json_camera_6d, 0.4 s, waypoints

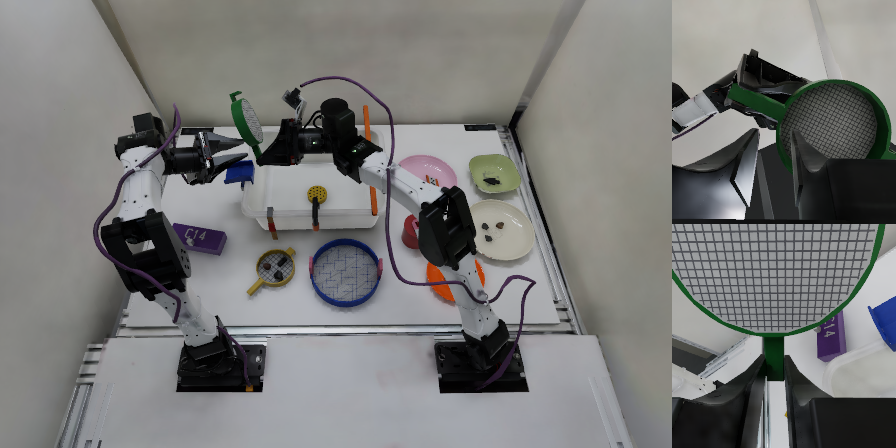R -168 -152 878, -100 0 7, 7 -29 96, 14. L -217 -166 861, 86 -15 49, -27 -94 19, 26. Camera 959, 0 -52 -85
{"right": {"position": [-0.168, -0.152, 0.878], "rotation": [-0.021, -0.958, -0.286, 0.072, -0.287, 0.955], "gripper": 0.014}, "left": {"position": [-0.217, -0.166, 0.861], "rotation": [-0.433, 0.294, 0.852, -0.275, -0.943, 0.186], "gripper": 0.026}}

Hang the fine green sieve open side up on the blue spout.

{"right": {"position": [-0.168, -0.152, 0.878], "rotation": [-0.021, -0.958, -0.286, 0.072, -0.287, 0.955], "gripper": 0.000}, "left": {"position": [-0.201, -0.174, 0.858], "rotation": [-0.452, 0.246, 0.857, -0.276, -0.953, 0.128], "gripper": 0.026}}
